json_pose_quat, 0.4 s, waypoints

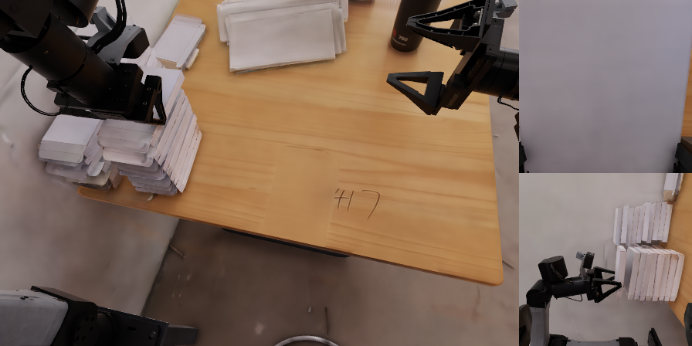R 427 -97 226, 19 98 0, 6 -1 -100, 97. L 308 283 185, 22 -1 -97, 0 -100 1, 86. Camera 63 1 546, 43 18 -88, 20 -98 -10
{"right": {"position": [0.427, -0.097, 0.226], "rotation": [0.702, -0.705, 0.046, -0.092], "gripper": 0.097}, "left": {"position": [0.308, 0.283, 0.185], "rotation": [0.005, 0.994, 0.000, 0.113], "gripper": 0.086}}

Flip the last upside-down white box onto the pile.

{"right": {"position": [0.428, -0.105, 0.227], "rotation": [0.700, -0.706, 0.053, -0.093], "gripper": 0.098}, "left": {"position": [0.302, 0.290, 0.175], "rotation": [0.002, 0.995, 0.004, 0.100], "gripper": 0.083}}
